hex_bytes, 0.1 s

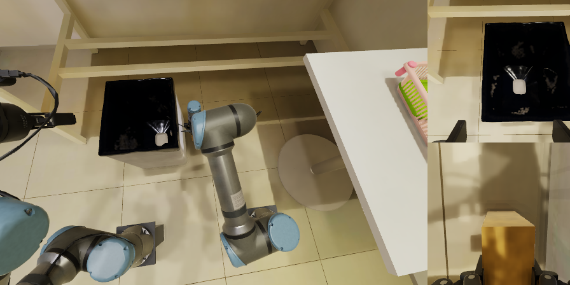R -67 1136 519, -5 100 -1, -99 -5 -13, 43. L -387 432 214, -7 87 49, 99 1 12, 88. Camera 512, 6 93 35, 100 -6 0

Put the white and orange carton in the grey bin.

8037EE79D7FF7F9800F7A800800800800800800000
